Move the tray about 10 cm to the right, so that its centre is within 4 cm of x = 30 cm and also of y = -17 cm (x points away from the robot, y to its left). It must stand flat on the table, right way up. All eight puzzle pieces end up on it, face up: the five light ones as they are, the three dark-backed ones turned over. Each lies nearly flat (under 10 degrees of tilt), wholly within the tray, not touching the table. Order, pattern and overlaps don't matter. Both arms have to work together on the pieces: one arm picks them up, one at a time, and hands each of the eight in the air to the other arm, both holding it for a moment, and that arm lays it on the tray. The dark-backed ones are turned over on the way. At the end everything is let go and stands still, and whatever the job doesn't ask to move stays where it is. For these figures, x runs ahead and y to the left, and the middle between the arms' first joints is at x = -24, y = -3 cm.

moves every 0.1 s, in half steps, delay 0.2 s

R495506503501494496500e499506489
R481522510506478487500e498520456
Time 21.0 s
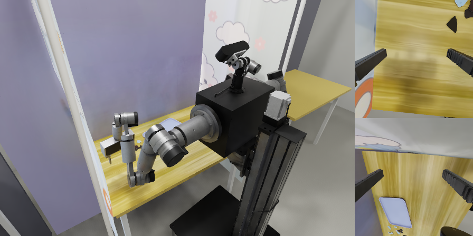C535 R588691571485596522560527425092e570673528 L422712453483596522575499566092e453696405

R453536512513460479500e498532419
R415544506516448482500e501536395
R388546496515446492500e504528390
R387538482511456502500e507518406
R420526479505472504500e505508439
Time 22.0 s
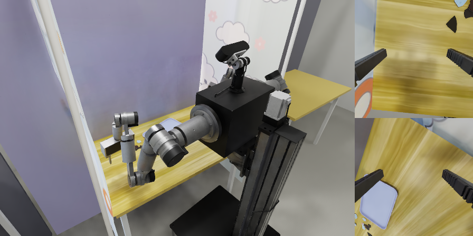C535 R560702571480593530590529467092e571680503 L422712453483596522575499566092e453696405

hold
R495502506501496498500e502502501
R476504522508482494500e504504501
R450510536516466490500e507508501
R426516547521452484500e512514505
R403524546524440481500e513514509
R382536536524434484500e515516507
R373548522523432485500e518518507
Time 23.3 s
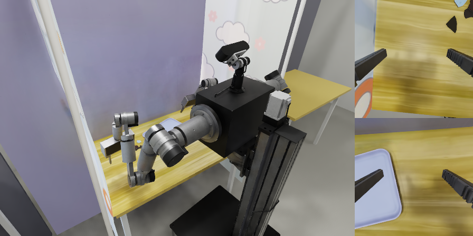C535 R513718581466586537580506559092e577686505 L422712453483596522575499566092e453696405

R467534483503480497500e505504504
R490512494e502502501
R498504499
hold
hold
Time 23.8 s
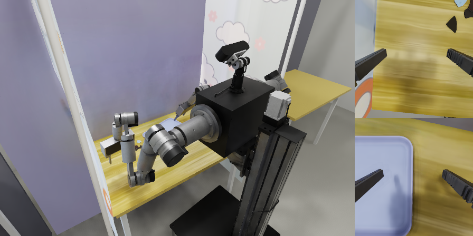C535 R502728576461586533566501575092e579688506 L422712453483596522575499566092e453696405

hold
L500500503500502500500e500500500
L499504510500508500500e500498503
L496508520498516499500e499498507
L497512531498522499500e497496510
L496514541500528497500e498494511
L496518547500534497500e498494514
L497520556503540497500e498492517
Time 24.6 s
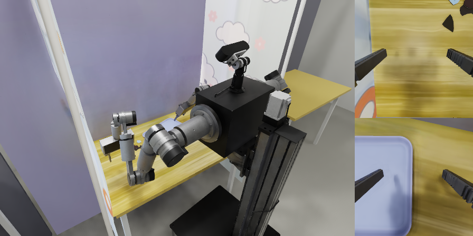C535 R502728576461586533566501575092e579688506 L421714459487596523585499552092e453695407

L497522558505542497500e498492517
L498526561507542495500e497490519
L501526564507544495500e496490520
L504524566511546496500e496488520
L506524566514544496500e499490520
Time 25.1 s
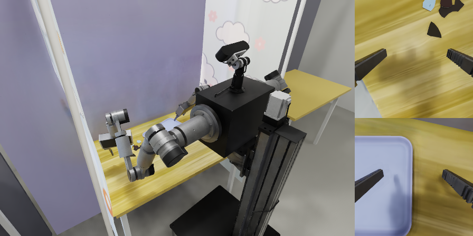C535 R502728576461586533566501575092e579688506 L420720473500596529598495518092e452693411

L508522565517542496500e499490520
L508520565520540496500e499488520
L509518560518536497500e497488519
L509516557520532498500e498490517
L510512553520528498500e500490516
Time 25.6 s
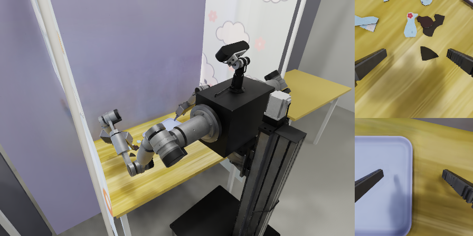C535 R502728576461586533566501575092e579688506 L422727491517590540597492476092e451690416

L509512545518524500500e498492514
L507508541516520500500e498492511
L505508531513516500500e499492510
L505504522510510501500e500496506
L504502514506504500500e500498503
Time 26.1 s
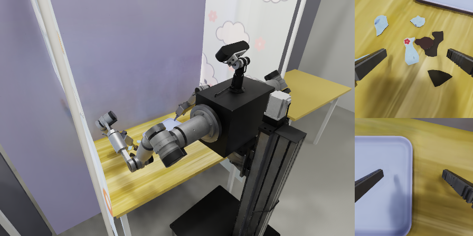C535 R502728576461586533566501575092e579688506 L424730503528583548588498453092e451687420

L500500506e500498503
hold
hold
hold
hold
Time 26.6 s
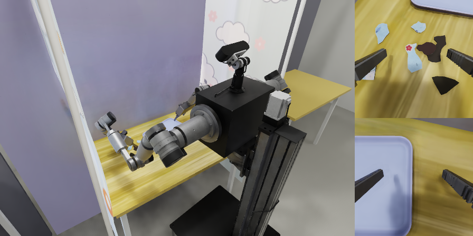C535 R502728576461586533566501575092e579688506 L424731505529581551587500450092e451687421

L498508499e500502497
L494520495500498500500e501506493
L491522495e502506491
L495512496e501504496
hold
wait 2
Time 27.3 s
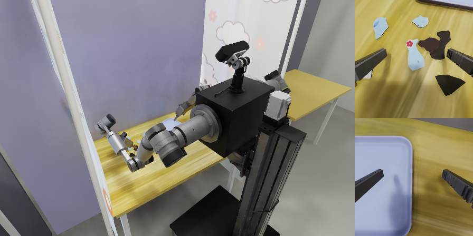C535 R502728576461586533566501575092e579688506 L423734505529581551587499451092e451688420

hold
L498508499500498500460
L498516496500498500460
R500508497500500500460 L498510496500500500460
R497518495500500500460 L498502499500500500464
R498522493500500500460 L500500500500500500477
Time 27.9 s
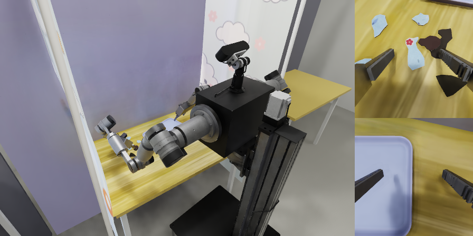C535 R502728576461586533566501575087e579688506 L423735505529581552587500451062e452688420

R497520495500500500465 L500500500500500500490
R498520496500500500478 L500504500
R500516500500502500491 L500510500
R500514500 L500512500
R500512500 L500510500
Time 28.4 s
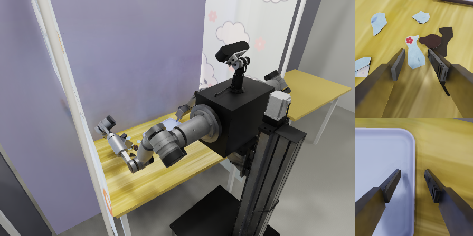C535 R501733575461586533566501575037e580689505 L423736504529581552587500451034e452688419

R501508498500500500470 L500506500500500500482
R500502500500500500471 L499502502500500500482
R500500500500500500481 L500500500500500500491
R500500500500500500494 L500500500500500500495
L498502499500500500495
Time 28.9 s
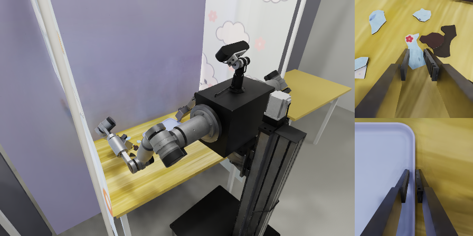C535 R501736575462586533566500575008e581690504 L423738505529580552588500452022e452688419

L498500499500500500495
L500500500500500500505
hold
R508500509 L500490500500500500507
R514500517 L500480500
R517500523 L500476500
R517500523 L500476500
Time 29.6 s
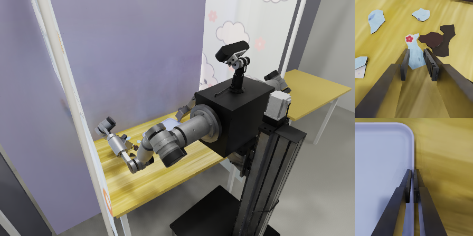C535 R502736576461586533566501575004e581690505 L423737504529580552587499451022e452688419

R517500523 L500476500
R516500519 L500480500
R516500521 L499488502
R516500521
R517500523
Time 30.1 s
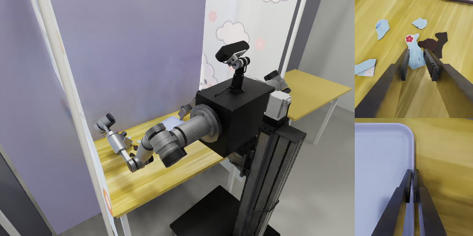C535 R506736581461586533566501575004e583691508 L423732504529581551587500451022e451687420

R517500523
R517500523
R500500500
R500500500
R503500505
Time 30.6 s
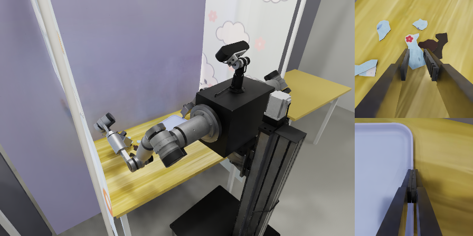C535 R511736587462586534567500575001e584692511 L423731504529581552587500451022e451687420

hold
hold
hold
R500500500500500500521
R500500500500500500521
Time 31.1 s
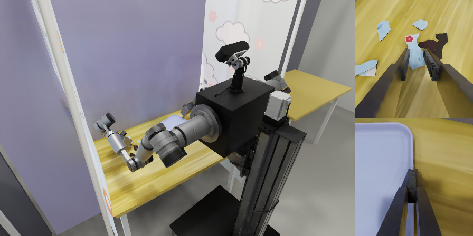C535 R510736587461586533566500575001e584692511 L423731504529581552587500451022e451687420

R500500500500500500511
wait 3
R500504500
R500508500
R500506500500500500484
R500502500500500500484
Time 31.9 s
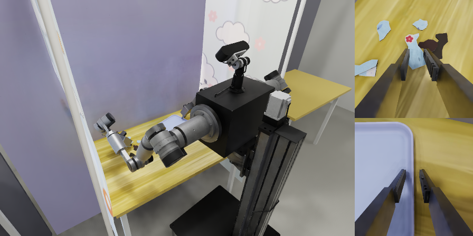C535 R510736587461586534566500575021e584692511 L423731504529581552587500451022e451687420

R500500500500500500493
hold
hold
hold
R508500509500500500505
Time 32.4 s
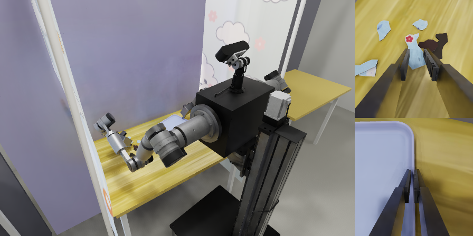C535 R510736587461586533566500575006e585692512 L423731504529581552587500451022e451687420

R517500517
R519500521
R516502519
R516500519
R517500520
R519500521
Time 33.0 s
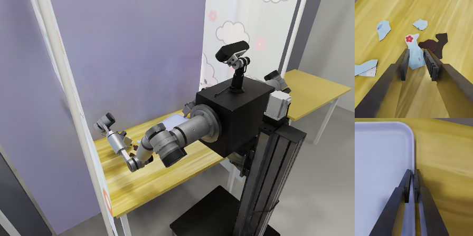C535 R514736592461586534566501575005e586693514 L423731504529581552587500451022e451687420

R520500520
R517500517
R513500516
R508500509
R503500503500500500521
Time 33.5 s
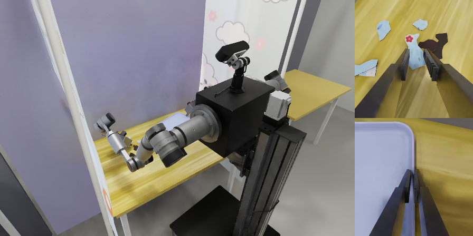C535 R518736596461586534566500575005e588693517 L423731504529581552587500451022e451687420

R500500500500500500521
R500500500500500500513
hold
hold
hold
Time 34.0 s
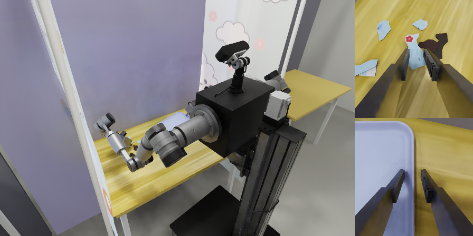C535 R519736597461586534566500575025e588693518 L423731504529581552587500451022e451687420

hold
R500488500500500500540
R500476500500500500540
R500472500500500500540
R500472500500500500529
R500474500500500500516
R499472502
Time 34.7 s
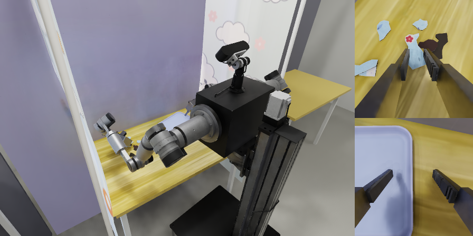C535 R520732597462586533566500575075e587692519 L423731504529581552587500451022e451687420

R499478502
R500492500
hold
hold
hold
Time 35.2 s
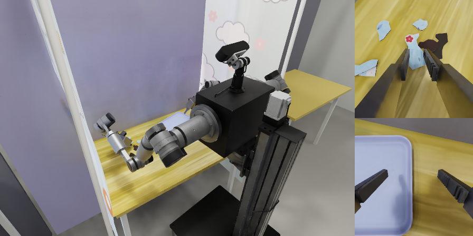C535 R520728598462586533566500575078e585691520 L423731504529581552587500451022e451687421

L505498507500498500500e502500504
L519488524500492494500e513498516
L536476547498486490500e524494531
L553462567500482487500e533492541
L567450581500478484500e542490549
L576440586500474482500e548484554
L579428589503474481500e552482556
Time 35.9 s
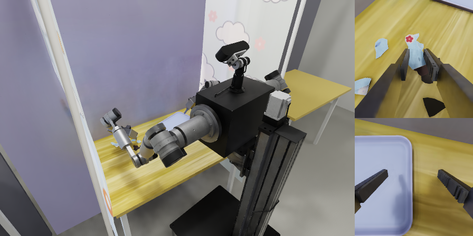C535 R520728598462586533566500575078e585691520 L432725515529579554593491463022e457686427

L579424583504476480500e551478551
L571426571503476481500e547476546
L561434558502480483500e541478538
L549448542502486486500e532482527
L527466523502492491500e520490514
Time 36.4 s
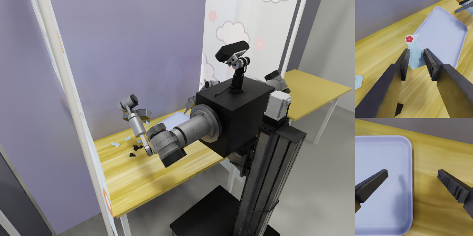C535 R520727598462586533566500575078e585691520 L453705538529572563595472488022e469681440

L511486509e509496505
hold
hold
hold
hold
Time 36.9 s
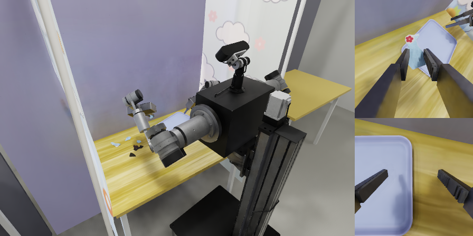C535 R520727598462586533566500575078e585691519 L457701541530571564595469491022e473679444

R481498492503496503500e497500495
R428490464510484506500e491500477
R367478425519468511500e484498457
R324464386526458519500e481496439
R303448349528454526500e480494428
R313434328526456531500e482490429
R338426327522460530500e485488434
